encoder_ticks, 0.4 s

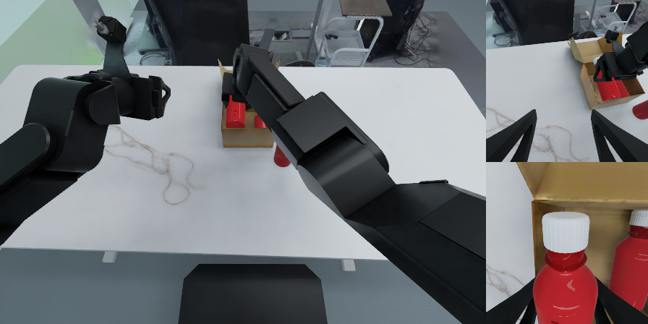R joints -47 -12 31 -47 -30 -29 78, 676 54 112, 14 25 -96, 3 -97 -25, 51. L joints 29 -45 -43 126 38 43 -60, 551 208 284, 79 -17 -58, -21 -98 1, 60. Torso joints 43. Base. Camera 219 23 580, 50 2 -87, 0 -100 -2
1512,1914,2404,1508,1709,1715,2931,51,2374,1530,1558,3487,2486,2542,1367,60,43,0,0,2048

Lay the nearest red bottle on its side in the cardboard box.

1501,1915,2408,1596,1684,1740,2888,11,2374,1530,1558,3487,2486,2542,1367,61,43,0,0,2048
